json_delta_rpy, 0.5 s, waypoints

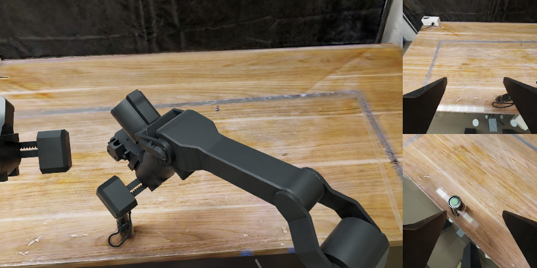R 359 76 163, 38 34 -86, 67 -75 0, 86. L 349 255 283, 76 1 -65, 2 -100 0, 86. Camera -122 0 768, 70 -6 -71, -8 -100 0

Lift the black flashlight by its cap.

{"right": {"position": {"x": 1.6, "y": 30.1, "z": -12.4}, "rotation": {"roll": -0.9, "pitch": 1.3, "yaw": 2.3}}, "left": {"rotation": {"roll": 0.0, "pitch": 0.0, "yaw": -0.1}}}
